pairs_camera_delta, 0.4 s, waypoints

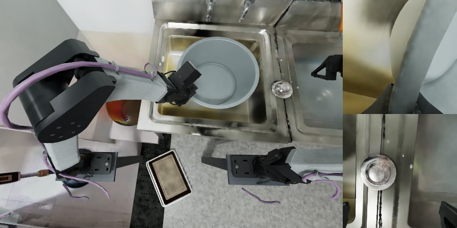R 510 -129 456, 1 -4 100, 100 2 -1, 89. L 80 -91 623, 43 -7 90, 65 -67 -37, 14. Camera 712, -1 -27 -96

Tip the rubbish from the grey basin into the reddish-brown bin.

R: position x=+0 y=+0 z=+0 rotation rx=+0.1 ry=+0.0 rz=+0.0 grip=+1 | L: position x=-11 y=+21 z=+28 rotation rx=-0.3 ry=-3.1 rz=-0.1 grip=-14
